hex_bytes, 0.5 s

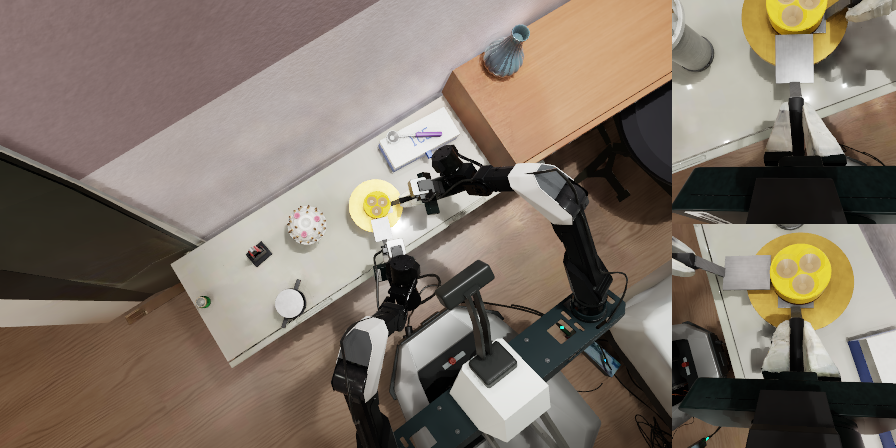R 186 1328 262, -74 65 -16, -22 0 98, 16. L 137 1314 114, -15 75 64, 98 1 22, 16. Camera 1418, 0 99 15, 100 0 0

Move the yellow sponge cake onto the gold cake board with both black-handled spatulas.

7F66A8801800800800FFF7FD8038027FE7FD803FFF
